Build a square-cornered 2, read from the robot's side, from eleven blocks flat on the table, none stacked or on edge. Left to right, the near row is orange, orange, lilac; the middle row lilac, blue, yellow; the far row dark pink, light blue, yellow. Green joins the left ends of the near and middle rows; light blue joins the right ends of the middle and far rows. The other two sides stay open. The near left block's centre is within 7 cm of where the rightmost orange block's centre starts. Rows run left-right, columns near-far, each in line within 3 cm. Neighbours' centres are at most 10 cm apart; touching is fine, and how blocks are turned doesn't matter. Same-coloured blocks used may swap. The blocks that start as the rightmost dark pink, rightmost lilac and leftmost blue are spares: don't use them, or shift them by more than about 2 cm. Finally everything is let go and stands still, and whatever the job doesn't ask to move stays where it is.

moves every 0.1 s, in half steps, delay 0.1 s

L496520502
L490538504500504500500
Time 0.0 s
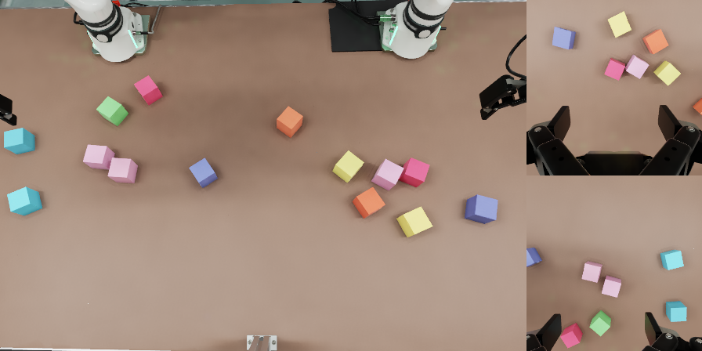C570 R357646331501600506402502483088e354588445 L600641330501600500400501503089e614588446

L476588508500510500500
L464630512500518500500
L456664523500526500500
L454680531500532502500
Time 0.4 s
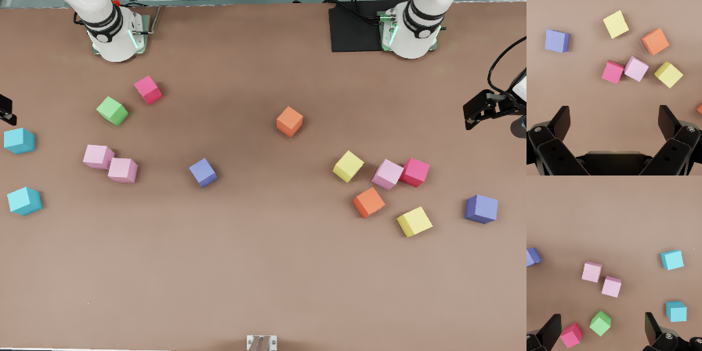C570 R357646331501600506402502483088e354588445 L596653329502600501400502508089e614588446

L454682535498536502500
L456680537498538502500
L456678535498540502500
L458678531498540502500
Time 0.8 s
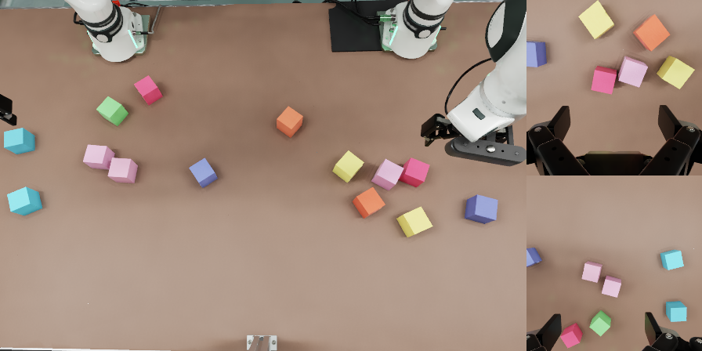C570 R357646331501600506402502483088e354588445 L590682332501600501403501525089e613588446

L460680525500540502500
L464682520500538502500
L468678514500534502500
L474674510498530500500
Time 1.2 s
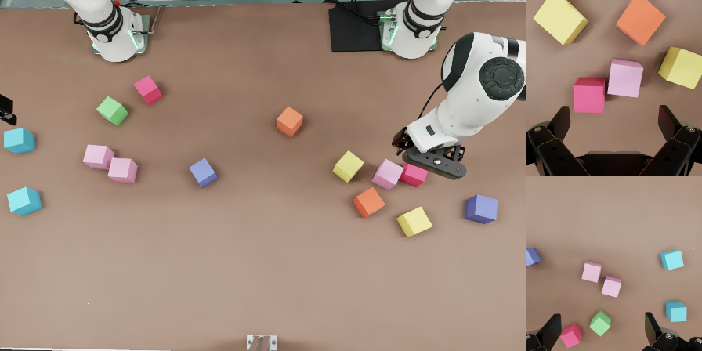C570 R357646331501600506402502483088e354588445 L584710335500600501409499542089e611590439

L482640506498522498500
L488608504498516498500
L494564500498510498500
L498534498498508496500
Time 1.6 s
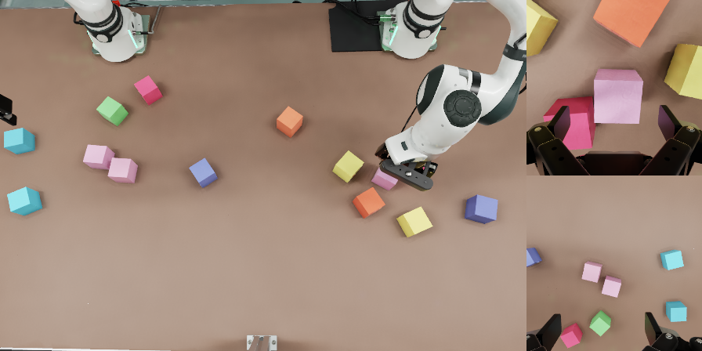C570 R357646331501600506402502483088e354588445 L580732337498600502413498550089e610595428

L502510498496506496500
L502498498496506496500
L502494498496506496500
L502494498496506496500
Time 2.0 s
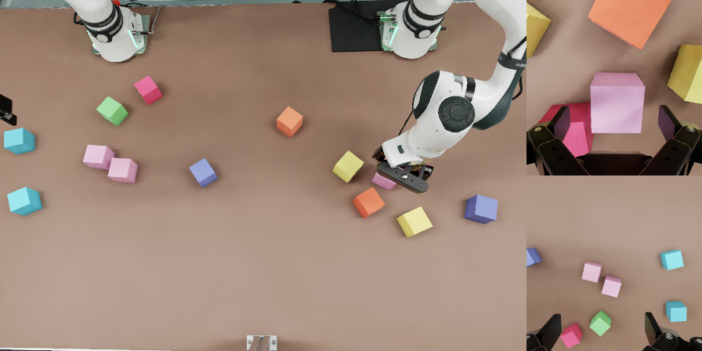C570 R357646331501600506402502483088e354588445 L580736337498600502414498551089e609596425

L502494498496506496500
L502496500496504496500
L502496500
L502496502
L504496504
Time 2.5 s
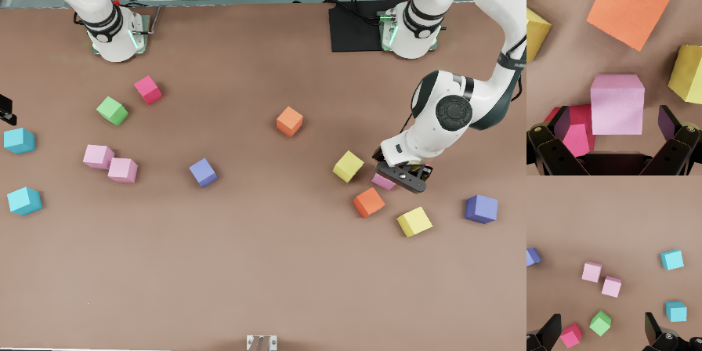C570 R357646331501600506402502483088e354588445 L580736336499600500415499553089e609596425

L506496504
L506496504
L504496504
L502496504
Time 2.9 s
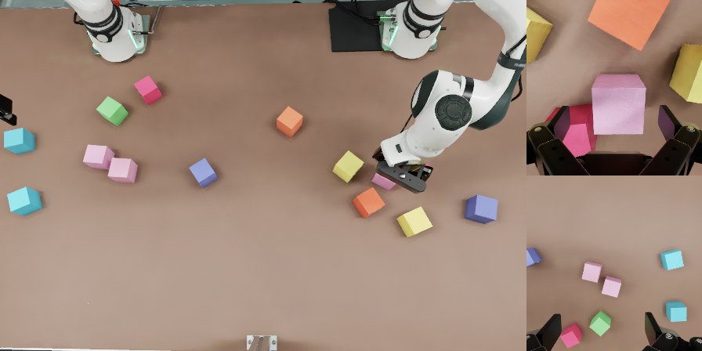C570 R357646331501600506402502483088e354588445 L580736336500600500415500553089e609596425

L500498504
hold
hold
hold
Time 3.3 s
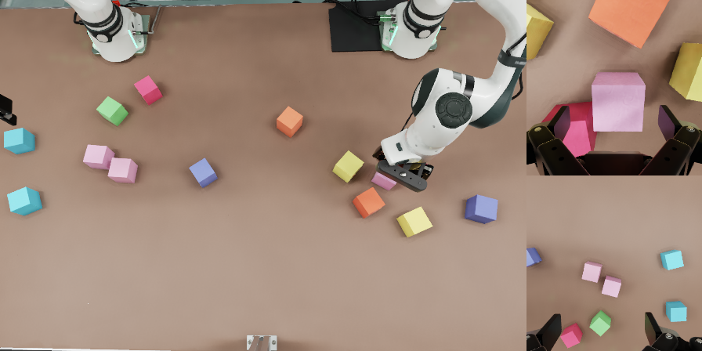C570 R357646331501600506402502483088e354588445 L580735337500600500415500552089e609596426

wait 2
R500508506 L498524490
R500514514500502500500 L496546482
R500534532500506500500 L494574484
R501550550500510500500 L494596486
R503568576500516500500 L492594488
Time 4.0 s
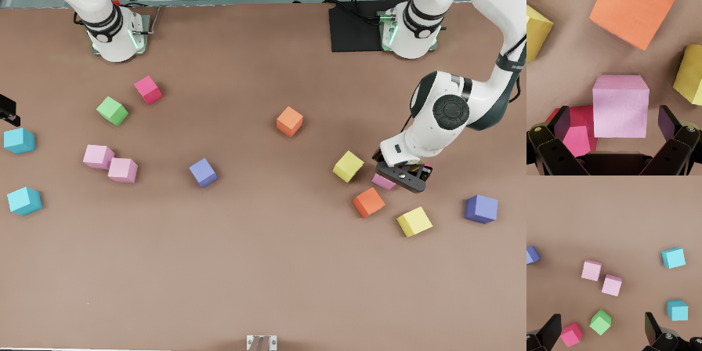C570 R357650332501600507401502483088e354588446 L581739336500600499415501552089e609597424

R503580598498522500500 L494584488
R503586614498526500500 L494560486502500502460
R506588622496530500500 L494540482502500500460
R508588624496534500500 L494522480502500500460
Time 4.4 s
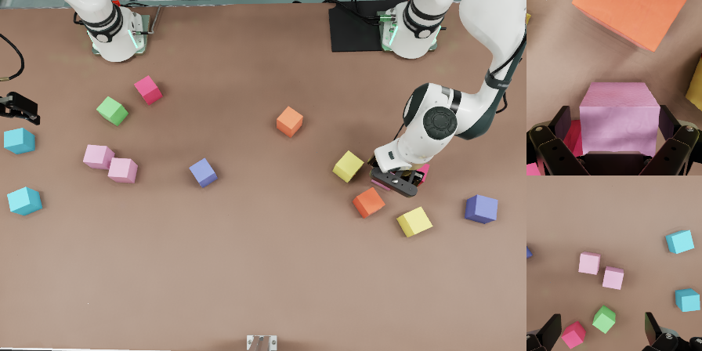C570 R356663342500599510400501492088e355586454 L580750337500600500415500552080e608602417

R510590622496536498500 L494514480502500500460
R512590618496536498500 L494512480502500500460
R511590614498536498500 L496514484502500500460
R509590612498538498500 L494500494502500500460
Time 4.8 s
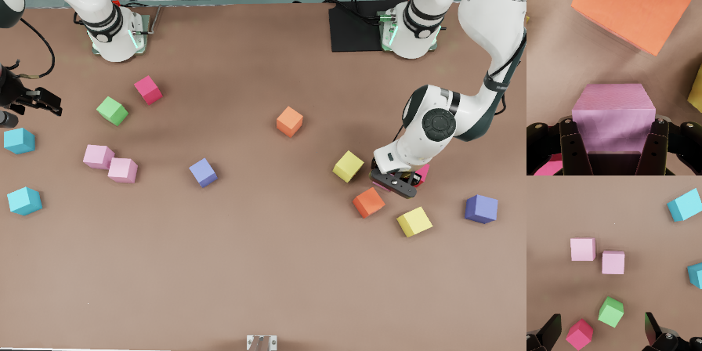C570 R356678358500599512400499508088e355585467 L580750337500600499415500552055e607602417

R509592608496538498500 L490486504
R509592604496540498500 L490440508
R507594602496538498500 L490394512
R507596596496538498500 L482364514502496500490
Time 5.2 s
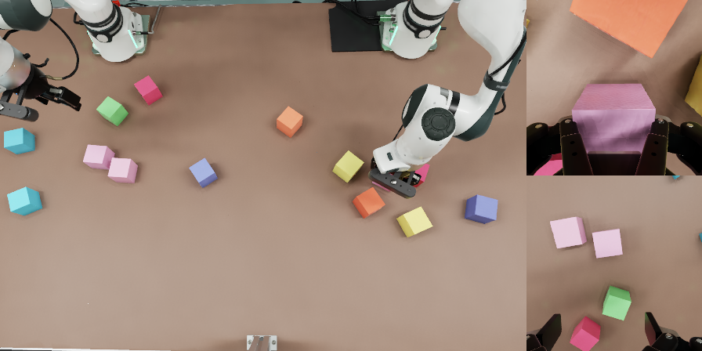C570 R357694372502599514403499525088e356586475 L580748336500600499415501553055e607601418

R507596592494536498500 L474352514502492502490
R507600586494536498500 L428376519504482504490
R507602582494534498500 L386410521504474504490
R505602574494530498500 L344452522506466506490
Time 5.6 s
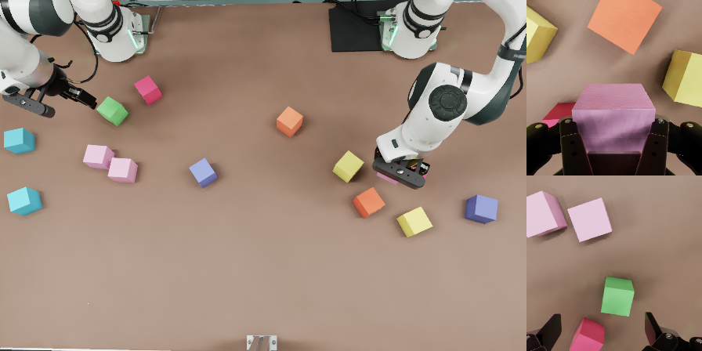C570 R358711385505599515409499541088e357586480 L576729336502600497413504549055e608595429

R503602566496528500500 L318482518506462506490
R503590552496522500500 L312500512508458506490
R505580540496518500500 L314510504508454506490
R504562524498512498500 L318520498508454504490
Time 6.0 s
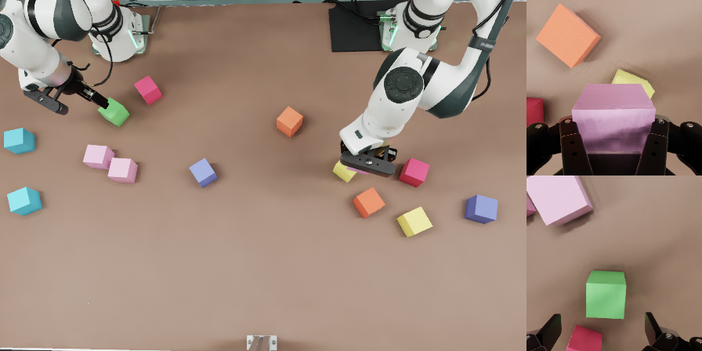C570 R358726395507599513414499550088e357586479 L551722340501600497405502530055e602595431

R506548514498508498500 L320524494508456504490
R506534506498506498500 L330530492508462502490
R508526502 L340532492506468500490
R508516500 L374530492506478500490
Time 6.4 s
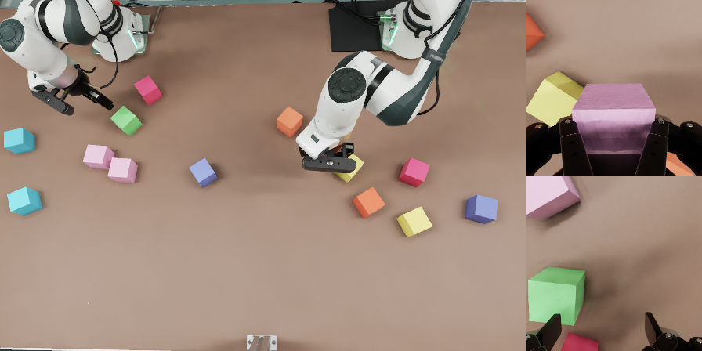C570 R357733398507599512415499553088e357586476 L524724342500600498400500508055e593601425

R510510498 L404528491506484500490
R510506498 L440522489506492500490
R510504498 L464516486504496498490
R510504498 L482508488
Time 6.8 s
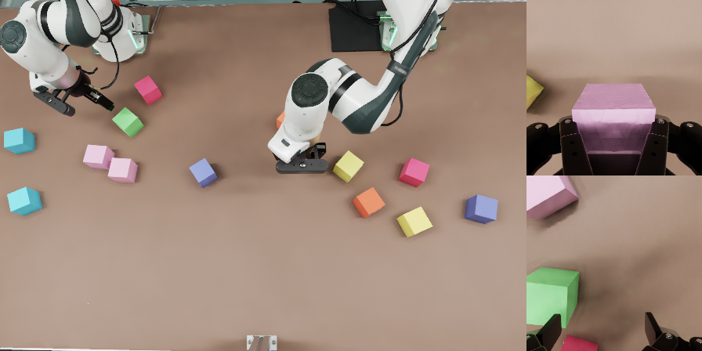C570 R357735398507599512415499553088e357586474 L510728343499600498400499500055e585607420

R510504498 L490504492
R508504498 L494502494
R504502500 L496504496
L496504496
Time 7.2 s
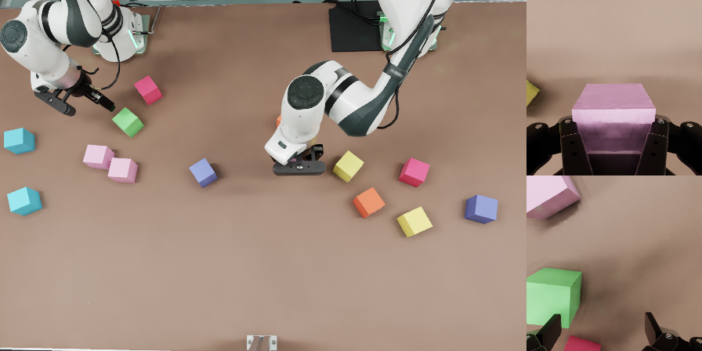C570 R358735398508599511416500554088e357586474 L508728342500600498400500500055e584608419

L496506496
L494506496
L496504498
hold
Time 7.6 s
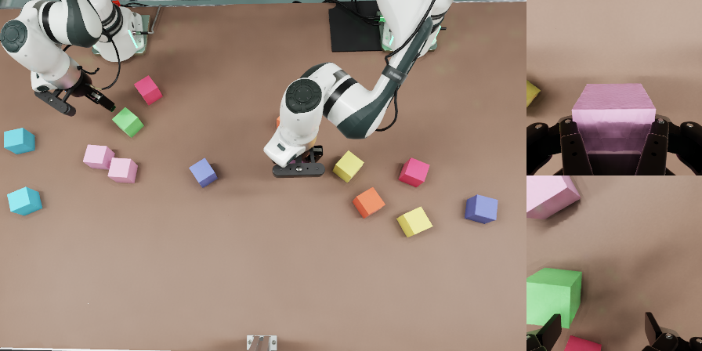C570 R358735398508599511416500555088e357586474 L508729341501600499400501499055e584609418

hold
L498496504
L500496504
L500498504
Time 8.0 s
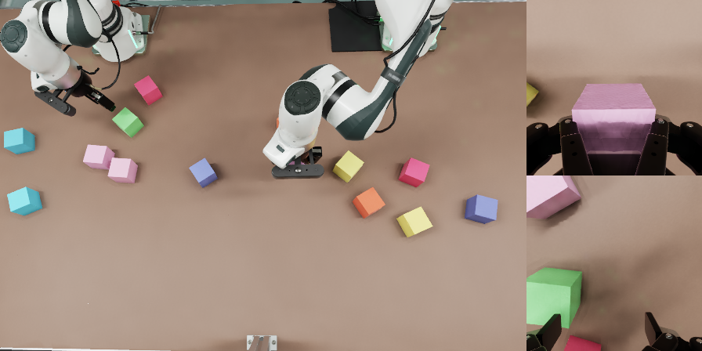C570 R358735398508599511416500554088e357586474 L508729341501600500400501499055e583610418

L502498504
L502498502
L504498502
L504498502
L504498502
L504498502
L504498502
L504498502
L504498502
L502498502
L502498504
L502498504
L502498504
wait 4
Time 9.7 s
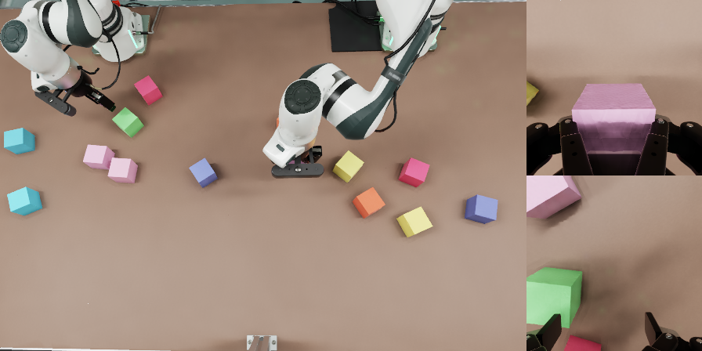C570 R358735398508599511416500554088e357586474 L508729341500600500400500499055e584609418

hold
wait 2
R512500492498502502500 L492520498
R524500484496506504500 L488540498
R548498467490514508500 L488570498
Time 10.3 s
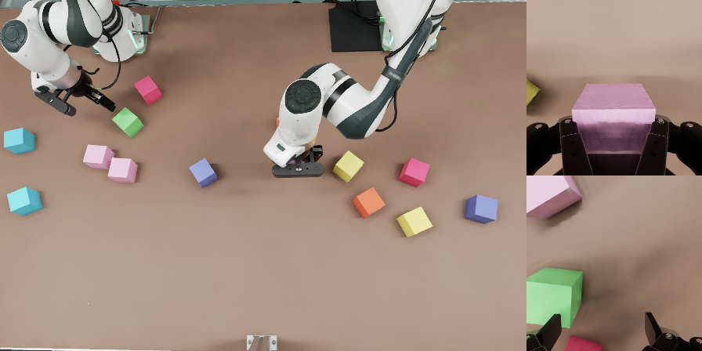C570 R359735397508599511416501554088e357586474 L508729342501600500400501499055e584610418

R567498457484520514500 L486598494
R573498455484520514500 L486610490
R569500459488518512500 L486610488
R552500467494514508500 L490590484
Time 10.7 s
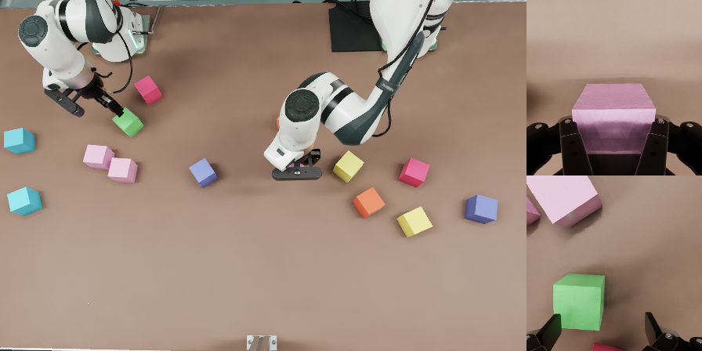C570 R367734392503600502420501561088e359586474 L508740344500600502400500500055e582613415

R536502472496510504500 L490568480
R524502476500506504500 L492544478
R518504482 L490528476494498500490
R512504486 L490520476494498498534
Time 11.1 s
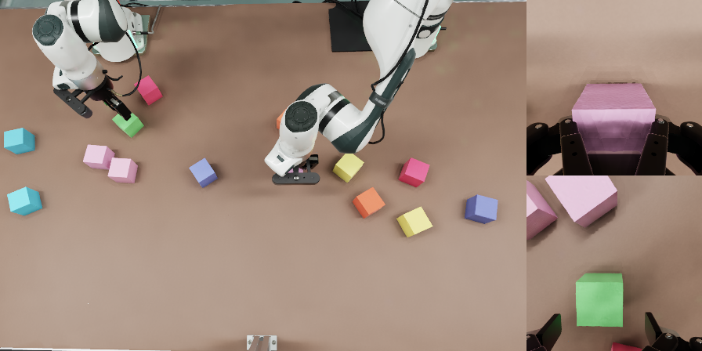C570 R373734389501600500423501564088e361586472 L508749344500600503400500500055e580617412

R506502488 L490516476494498498534
R502502490 L490516476494498498534
R500500492 L490516476494498498526
R500500492 L496504484494498498513
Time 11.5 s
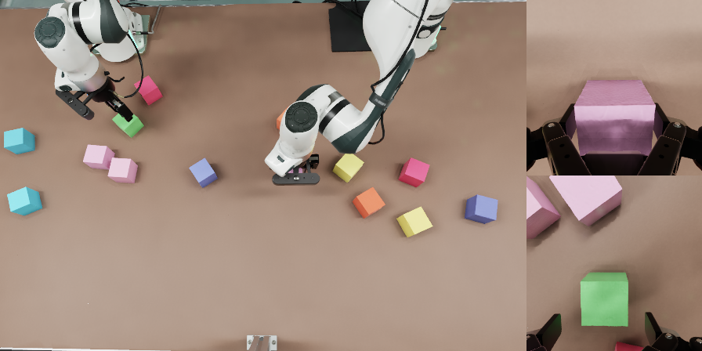C570 R374734389501600500423501564088e361586470 L508750344499600503400499500082e580617412

R498500494 L502490492
R496502494 L506448498
R494502496 L510408504
R494502498 L540388505496502498500
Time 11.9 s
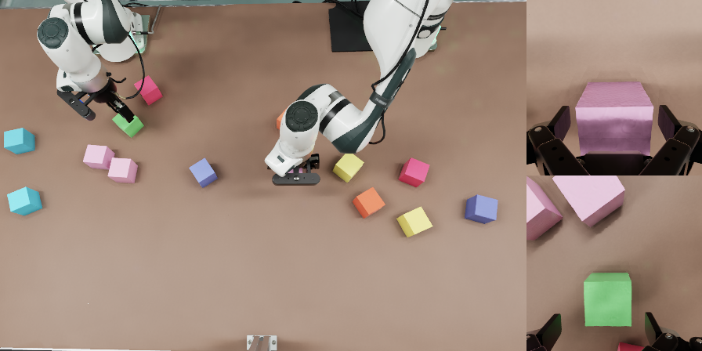C570 R375734388500600500424500565088e361586470 L508747343499600501400499500089e581616413

R494500500 L572384511498506498500
L622414512502512498500
L660444514504518498500
L680474516506522500500
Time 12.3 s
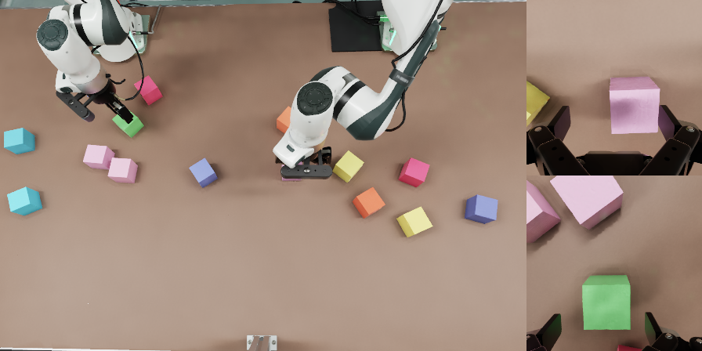C570 R374735387500600500424500565088e361586469 L517732341501600498400501505089e587607419

L682490520506524502500
L674496520504526506500
L668498520502528508500
L664496518502528508500
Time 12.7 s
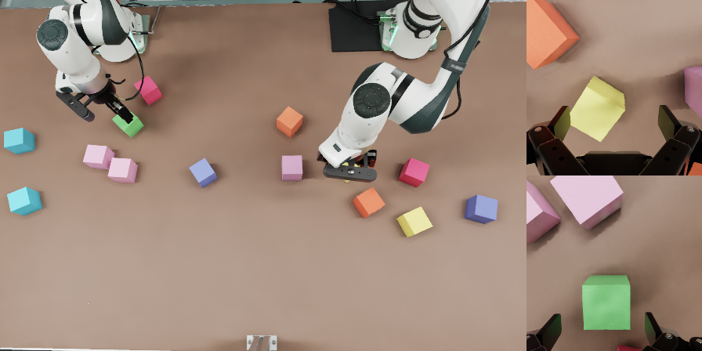C570 R374735387500600500424500565088e361586469 L546730340503600500402503518089e599599424

L664494516500526506500
L662496512500526506500
L662498510500524506500
L652506508500520506500
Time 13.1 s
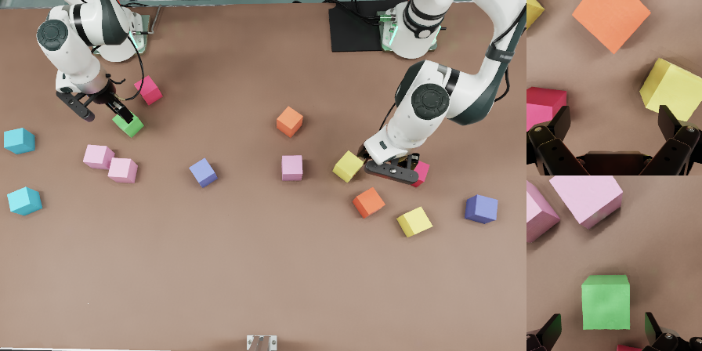C570 R374735388500600501424499565088e361586469 L574731340503600501405502533089e607595429

L644512506498518506500
L608514507498512506500
L578514507498508506500
L542508505498504506500
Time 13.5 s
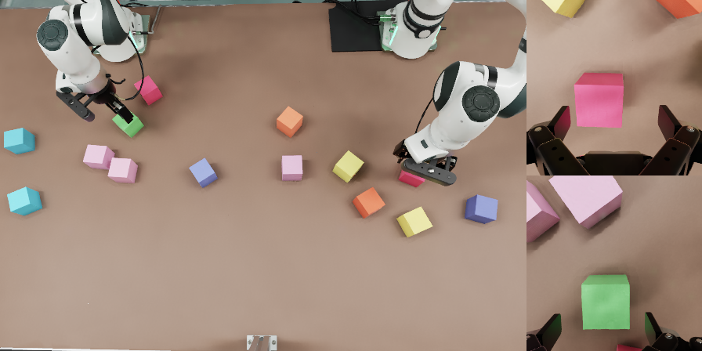C570 R374735388500600501424499565088e361586469 L597734340503600501409502541089e613593431

L520502502498502506500
L504498500498500506500
L498496500498500506500
L496496500498498506500
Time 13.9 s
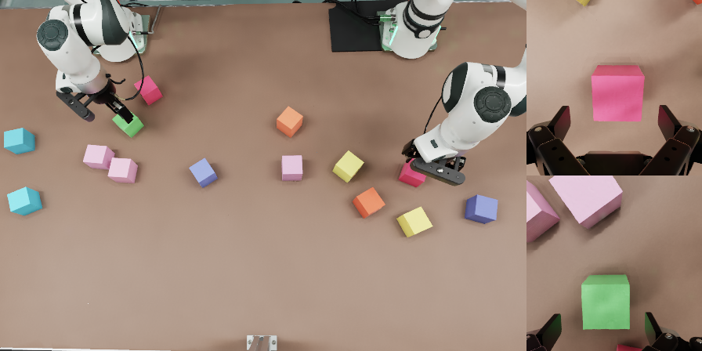C570 R374735388500600501424499565088e361586469 L602735341503600501410502543089e614593431

L496496500498498506500
L496496500498498506500
L496496500498498506500
L498496500
L498496500
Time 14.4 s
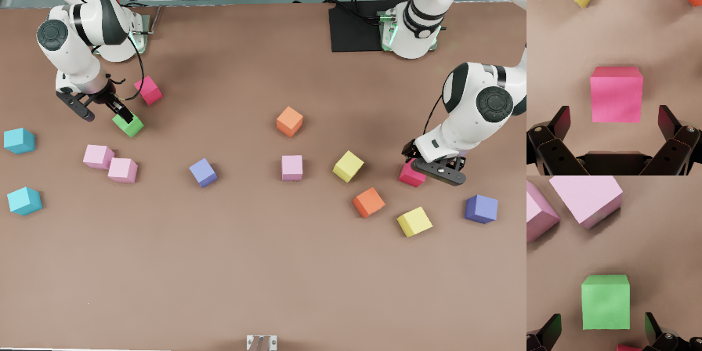C570 R374735388500600501424499565088e361586469 L602735341501600501409501542089e614593431

L498496502
L496496502
L496498502
hold
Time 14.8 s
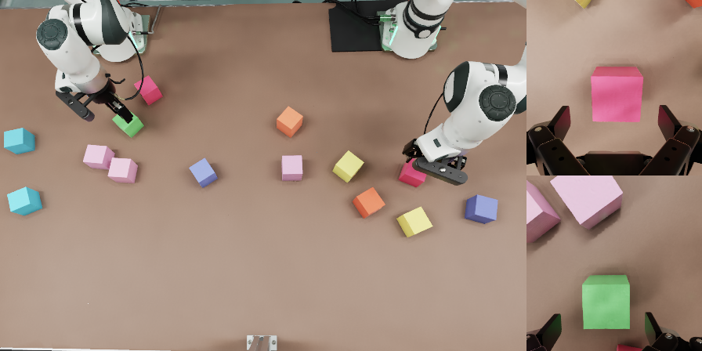C570 R374734387500600500424499565088e361586469 L602735341500600500409500542089e615593431

hold
hold
hold
hold
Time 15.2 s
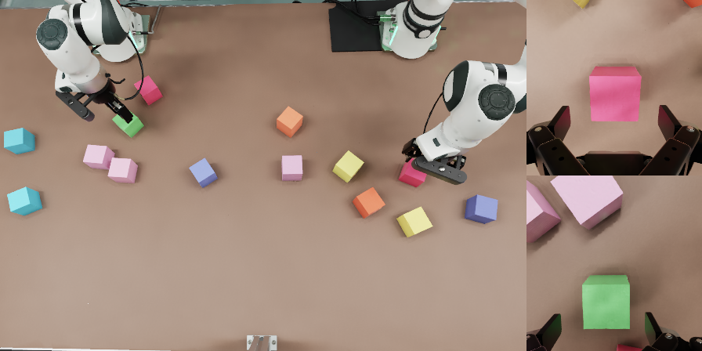C570 R374734387500600500424499564088e361586469 L601735341500600500409500542089e614593431

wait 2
R502524494
R504546488
R504572488
R506596488
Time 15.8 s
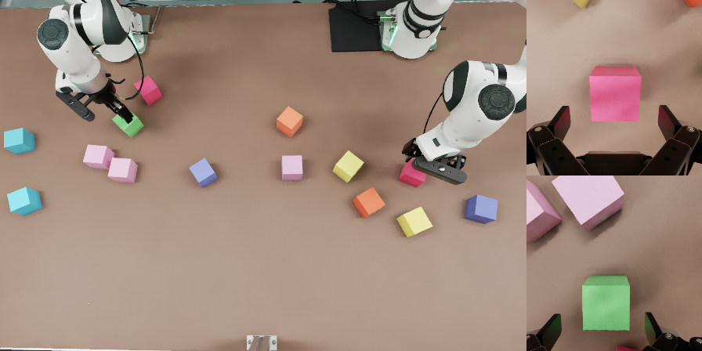C570 R374735387499600499423499563088e361586467 L601735341500600500409500542089e614593431

R506600492
R510594492504506494500
R512574492504506494460
R512556488502506494460
